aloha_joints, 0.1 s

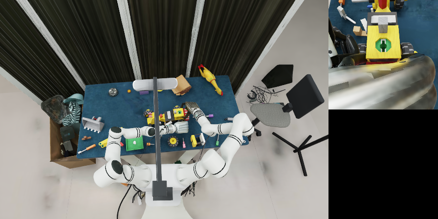R joints 47 -72 17 -105 -28 49 -27, 440 -161 121, -3 64 -77, 100 4 -1, 60, tips -8 80 134, -19 132 151, -18 82 83, -33 77 73, -53 77 67. L joints -68 -116 -35 -68 58 0 94, 353 -139 39, 26 1 -97, 4 -100 0, 24, tips -5 94 135, 14 115 159, 19 77 104, 39 77 99, 54 76 80. Camera -154 7 1356, 45 -3 -89, -6 -100 0
[-1.193, -2.021, -0.605, -1.180, 1.010, -0.002, 1.642, 0.24, -0.005, 0.094, 0.135, 0.014, 0.115, 0.159, 0.019, 0.077, 0.104, 0.039, 0.077, 0.099, 0.054, 0.076, 0.080, 0.821, -1.248, 0.296, -1.829, -0.483, 0.848, -0.478, 0.60, -0.008, 0.080, 0.134, -0.019, 0.132, 0.151, -0.018, 0.082, 0.083, -0.033, 0.077, 0.073, -0.053, 0.077, 0.067]

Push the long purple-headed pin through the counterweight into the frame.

[-1.216, -2.023, -0.599, -1.167, 1.003, 0.005, 1.631, 0.00, -0.005, 0.093, 0.136, 0.014, 0.115, 0.158, 0.019, 0.077, 0.104, 0.039, 0.077, 0.099, 0.054, 0.076, 0.080, 0.820, -1.249, 0.298, -1.828, -0.486, 0.851, -0.477, 0.14, -0.008, 0.080, 0.134, -0.019, 0.132, 0.151, -0.018, 0.082, 0.083, -0.033, 0.077, 0.073, -0.053, 0.077, 0.067]
